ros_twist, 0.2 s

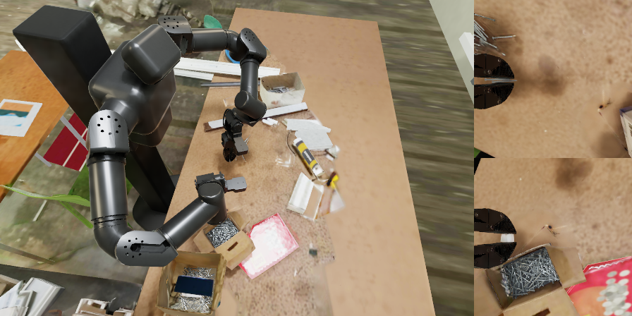R 267 -191 124, -1 0 -100, 46 -89 0, 13. L 257 80 93, -6 -17 -98, -82 -55 15, 6. Camera 448 -538 1126, -13 52 -85, 97 24 0

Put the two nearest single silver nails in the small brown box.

right_twist: {linear: {x: 0.001, y: -0.129, z: 0.061}, angular: {x: 0.00, y: -0.01, z: -0.19}}
right_gripper: {position: 0.000}
left_twist: {linear: {x: 0.030, y: -0.126, z: 0.024}, angular: {x: -0.18, y: 0.12, z: 0.47}}
left_gripper: {position: 0.000}
